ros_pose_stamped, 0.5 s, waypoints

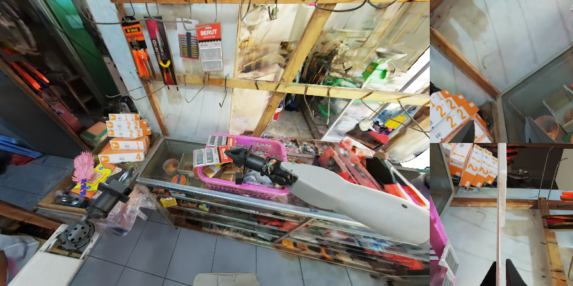R 522 16 251, 49 87 -7, 2 7 100, 6. L 443 384 233, 97 -24 -8, -24 -75 -62, 39. Base. Head 0 46. Camera 158 61 679, 70 1 -71, 0 -100 -1
right_pose: {position: {x: 0.5224, y: 0.0163, z: 0.2514}, orientation: {x: 0.181, y: 0.708, z: 0.658, w: 0.181}}
right_gripper: {position: 0.0061}
left_pose: {position: {x: 0.4430, y: 0.3838, z: 0.2333}, orientation: {x: -0.658, y: 0.326, z: -0.664, w: 0.143}}
left_gripper: {position: 0.0394}
base: {forward: 0.0000, left: 0.0000, turn_left: 0.000}
head: {pan: 0.000, tilt: 0.795}

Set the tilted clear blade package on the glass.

right_pose: {position: {x: 0.5182, y: 0.0217, z: 0.2600}, orientation: {x: 0.178, y: 0.697, z: 0.671, w: 0.177}}
right_gripper: {position: 0.0000}
left_pose: {position: {x: 0.4404, y: 0.3355, z: 0.2503}, orientation: {x: -0.571, y: 0.409, z: -0.697, w: 0.146}}
left_gripper: {position: 0.0403}
